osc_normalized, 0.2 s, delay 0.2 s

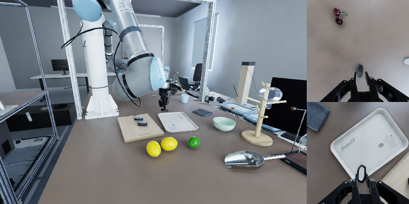R 447 -272 70, 0 -1 -100, -70 -71 1, 31. L 379 441 46, 0 0 -100, 86 -51 0, 33. Camera 49 -1247 464, 29 91 -31, 95 -31 0

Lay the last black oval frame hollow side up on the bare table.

[-0.079, 0.286, -0.033, 0.003, 0.003, 0.359, 0.99, 0.000, 0.000, 0.000, 0.000, 0.000, 0.000, 0.23]
